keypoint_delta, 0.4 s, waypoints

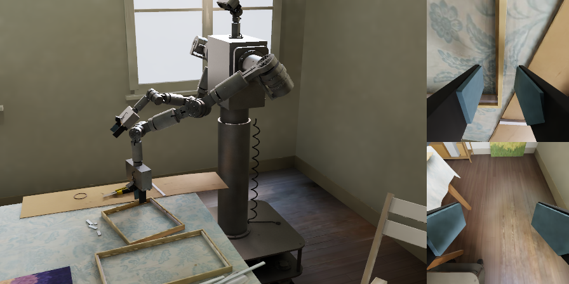R -523 739 2181, -69 68 -26, -34 1 94, 82. L -302 831 1603, 1 100 0, -56 0 83, 36. Base. Camera 864, 0 34 94, 100 0 0

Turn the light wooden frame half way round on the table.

R501496500499499499499500499 L498510500501499496496500504 B500500500
